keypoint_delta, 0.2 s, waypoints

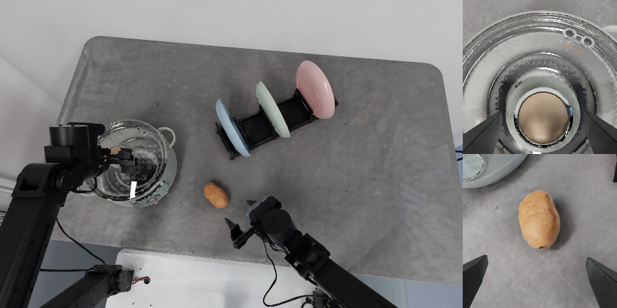R 18 722 57, -64 63 44, 74 33 59, 84. L -306 626 195, 3 89 46, 100 0 -6, 69. Camera 812, -1 95 30, 100 1 0

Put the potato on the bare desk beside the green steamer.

R500500500497499497503502502 L499465484504499500495499501
